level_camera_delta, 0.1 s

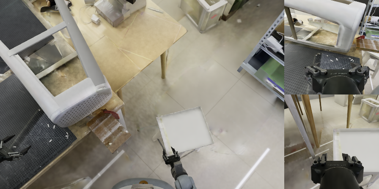R 151 1532 254, -20 64 74, 97 1 26, 50. L -582 1161 235, 43 57 70, 86 -2 -51, 102. Camera 1303, -1 93 38, 100 1 0

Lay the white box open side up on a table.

R497505501500499500499
